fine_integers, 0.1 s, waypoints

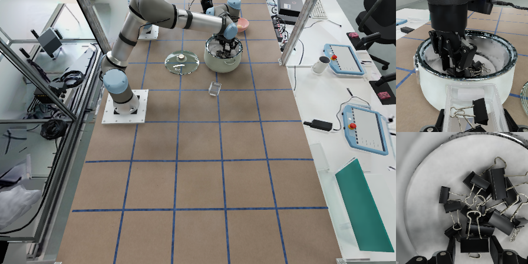R 625 34 76, 0 1 -100, -87 49 1, 43. L 532 195 148, 27 -85 -46, -95 -30 0, 64. Camera 429 -1113 1015, 0 48 -88, 100 0 0
62506,3393,7598,-15839,27102,120,4348,53202,19535,14751,18168,-13340,11113,6431

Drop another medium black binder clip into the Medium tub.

62482,3434,7358,-15861,27091,116,395,53226,19528,14813,18140,-13351,11125,2433
